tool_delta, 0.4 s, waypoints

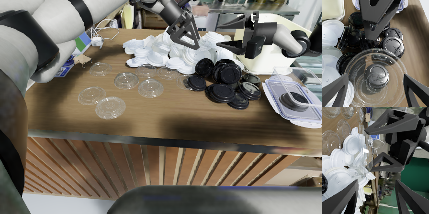R 181 191 488, -90 19 38, -18 -98 7, 48. L 111 213 495, 72 66 -20, -20 -7 -98, 73. Base. Camera 373, 0 72 70, 100 -1 0

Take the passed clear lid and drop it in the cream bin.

R502499523499500501499 L510492504500502499497
